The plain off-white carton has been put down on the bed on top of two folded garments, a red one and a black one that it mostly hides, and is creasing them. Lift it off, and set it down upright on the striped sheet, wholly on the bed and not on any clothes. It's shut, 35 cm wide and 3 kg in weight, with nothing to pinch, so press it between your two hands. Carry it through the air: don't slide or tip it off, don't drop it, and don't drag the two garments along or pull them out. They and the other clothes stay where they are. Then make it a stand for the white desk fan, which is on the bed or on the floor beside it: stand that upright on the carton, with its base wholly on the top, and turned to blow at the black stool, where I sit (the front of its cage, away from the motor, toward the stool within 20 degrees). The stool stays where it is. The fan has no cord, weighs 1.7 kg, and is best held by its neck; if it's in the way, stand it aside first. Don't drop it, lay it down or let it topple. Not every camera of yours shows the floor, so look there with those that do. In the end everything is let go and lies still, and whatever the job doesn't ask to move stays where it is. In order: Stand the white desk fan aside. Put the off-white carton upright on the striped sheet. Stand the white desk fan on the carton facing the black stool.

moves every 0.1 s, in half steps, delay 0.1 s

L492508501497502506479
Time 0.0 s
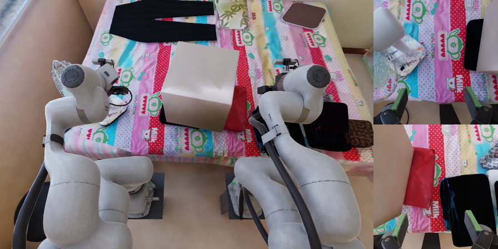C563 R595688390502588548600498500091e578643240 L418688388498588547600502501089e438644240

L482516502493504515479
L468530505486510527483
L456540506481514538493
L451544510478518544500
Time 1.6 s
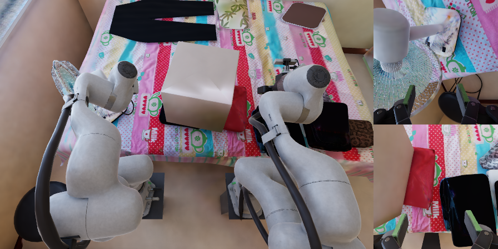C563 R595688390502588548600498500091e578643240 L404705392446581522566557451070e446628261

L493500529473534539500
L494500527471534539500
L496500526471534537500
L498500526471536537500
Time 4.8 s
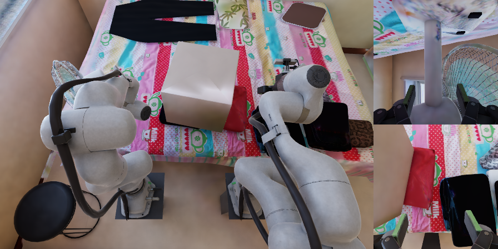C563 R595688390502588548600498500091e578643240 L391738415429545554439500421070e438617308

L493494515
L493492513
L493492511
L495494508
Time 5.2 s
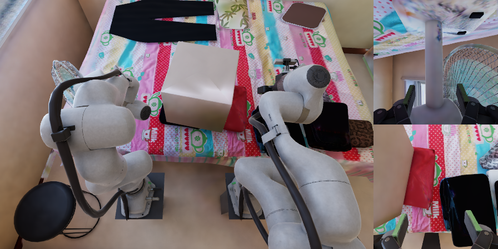C563 R595688390502588548600498500091e578643240 L391737416429544555439500421070e438617309

L497496506
hold
hold
hold
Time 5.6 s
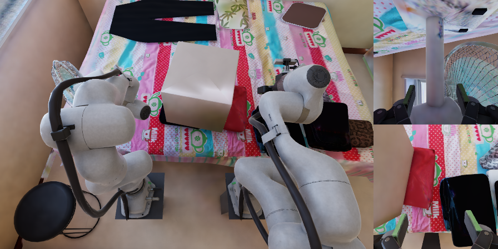C563 R595688390502588548600498500091e578643240 L391737417429544555439501421070e437617310

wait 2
L483500512498502500500
L468500523498504500500
L455502534
L453506536
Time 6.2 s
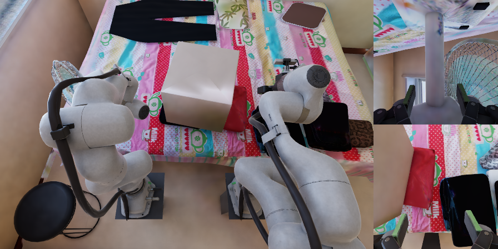C563 R595688390502588548600498500091e578643240 L387736419429542556438500422070e436617311

L463510535
L473512533497504494500
L484510525498504496500
L488508521498504496500
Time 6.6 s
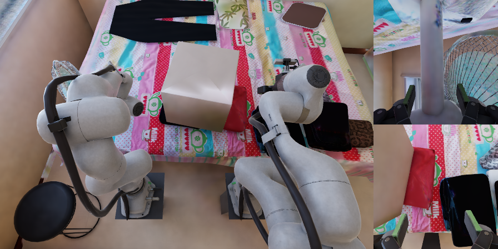C563 R595688390502588548600498500091e578643240 L380736423429542556438499422070e433618316

L491508517
L491506517
L491506515
L489504513
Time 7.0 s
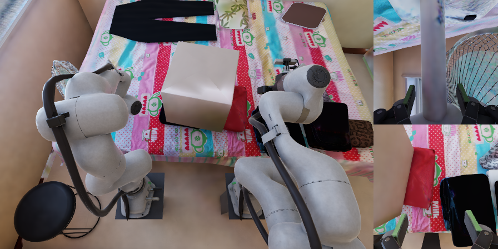C563 R595688390502588548600498500091e578643240 L379736426429542557437499422070e431618318

L487504513
L491504507
L492506503
L496506500
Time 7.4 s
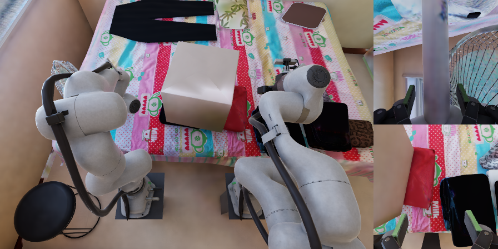C563 R595688390502588548600498500091e578643240 L378736427430542557437500422070e431618319

L498506498
L498504496
L498504496
L498504496
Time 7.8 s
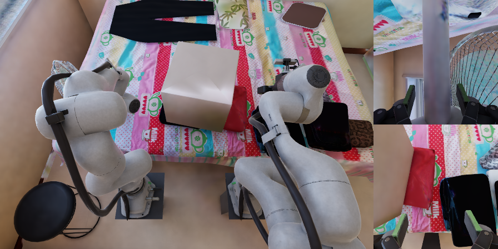C563 R595688390502588548600498500091e578643240 L378737427430543557437500423070e430619319

L498502496
L498502496
L496500496
L496500496
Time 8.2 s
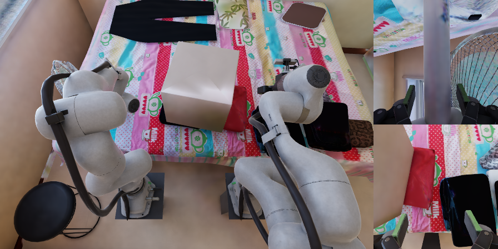C563 R595688390502588548600498500091e578643240 L378737427431544557437500423070e430619319

L496500496500500500460
L496500496500500500460
L498500496500500500460
L506500501500500500460
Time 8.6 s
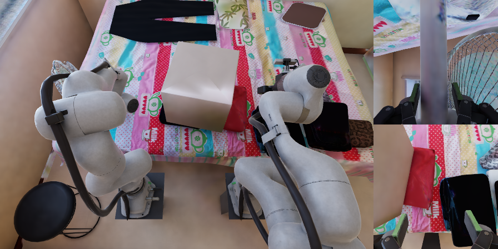C563 R595688390502588548600498500091e578643240 L376737427430544557437500422046e430619319

L510500501500500500460
L508500499500500500460
L508500499500500500460
L508500499500500500460
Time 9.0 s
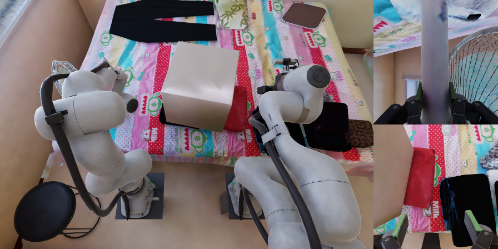C563 R595688390502588548600498500091e578643240 L376737427431544557437500423042e430619319

L508500499
L508500499
L508500499
L508500499
L508500499
L508500499
L508500499
L508500499
L508494499
L508488499
L508480499
L508472499
L506462499
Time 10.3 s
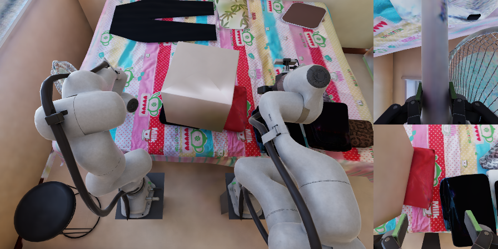C563 R595688390502588548600498500091e578643240 L377737427430545556437500422042e430618319

L506452501
L504442502
L500432504503502506490
L496422504505502508490
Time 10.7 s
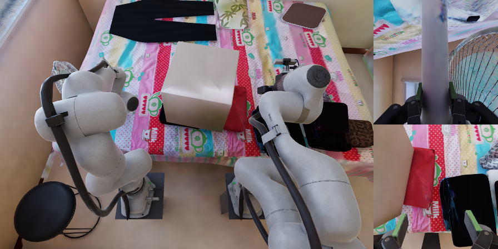C563 R595688390502588548600498500091e578643240 L379737426432548555438500422042e431618317

L491412507507502509490
L487400509507502509490
L483388512509502511490
L479374514509502513490
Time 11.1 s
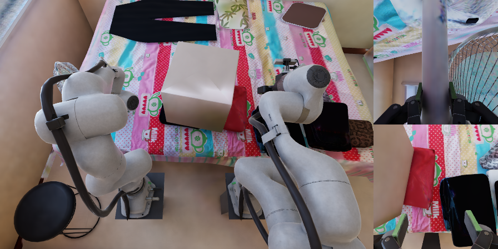C563 R595688390502588548600498500091e578643240 L380737425433551554437501422042e432618315

L475362516512502517490
L471366517512502519490
L467374517512502521490
L467384517512502521490
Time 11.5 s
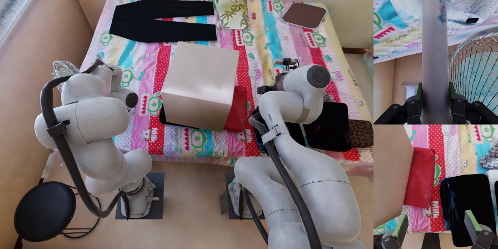C563 R595688390502588548600498500091e578643240 L381733425434553554437502422042e433617312

L467392517512502521490
L467396517512502519490
L468398519512502519490
L470400519512500519490
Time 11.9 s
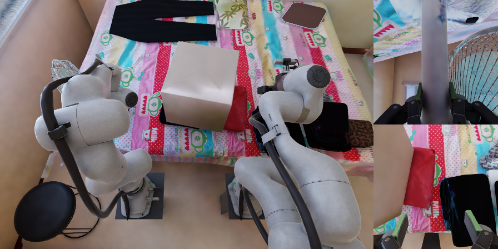C563 R595688390502588548600498500091e578643240 L380730425433551554437501422042e435617310

L476414518511500515490
L485436515509500511490
L493464513507500507490
L499490508
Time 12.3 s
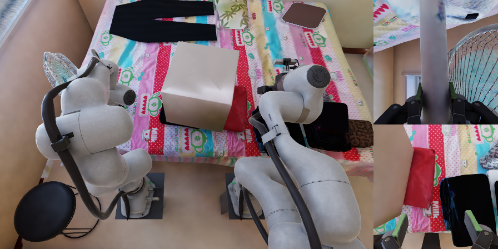C563 R595688390502588548600498500091e578643240 L377718426430544557437500422042e437616305

L501510506
L504518504
L504518504
L505516506
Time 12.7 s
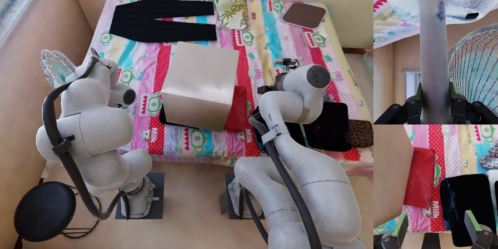C563 R595688390502588548600498500091e578643240 L377718426430543557437500422042e437616305

L503510506
L501504506
L501496506
L501492506
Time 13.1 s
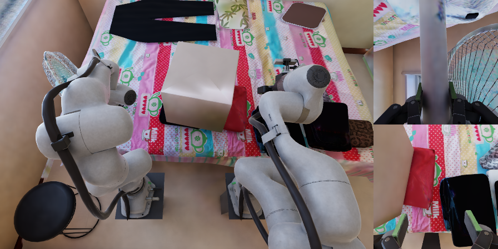C563 R595688390502588548600498500091e578643240 L377721426430544556437499422042e437617306

L501492506
L500494504
hold
hold
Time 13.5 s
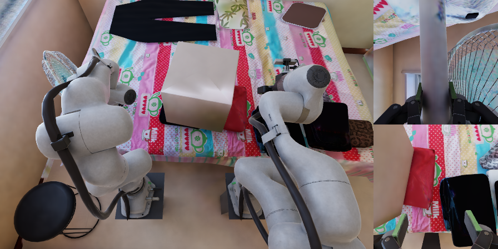C563 R595688390502588548600498500091e578643240 L377720427430543557437500422042e437617306

hold
hold
hold
L507498515498506500490
L515496533498512500490
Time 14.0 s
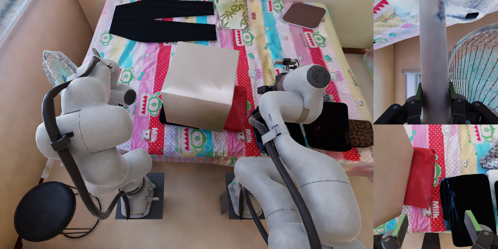C563 R595688390502588548600498500091e578643240 L377719427430543557437500423042e437617306

L525492560498518498490
L535490581500524498490
L531492578500522496490
L534492585498524496490
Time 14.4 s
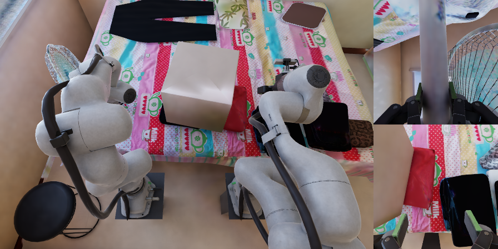C563 R595688390502588548600498500091e578643240 L381717435435542564430499429042e435617309

L534494587497524494490
L535492595495524494490
L527496576495518494490
L527496580496518496490
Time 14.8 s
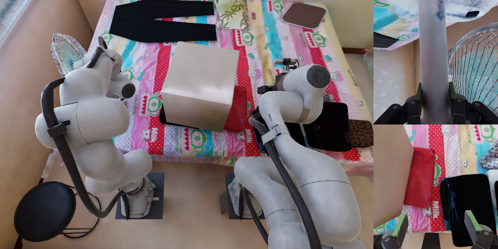C563 R595688390502588548600498500091e578643240 L386714447442542570423501436042e433617314

L529496582496520498490
L534494591494524499490
L527496574494520499490
L529496578494520497490
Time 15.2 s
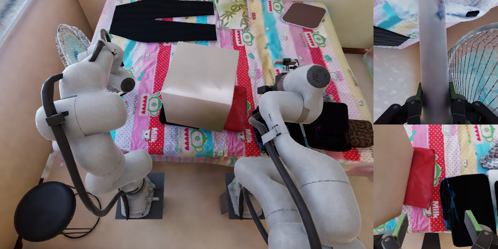C563 R595688390502588548600498500091e578643240 L390712457448541575418501443042e430619320

L529496582494520497490
L534496591494522499490
L527500576494518499490
L531502580496518498490
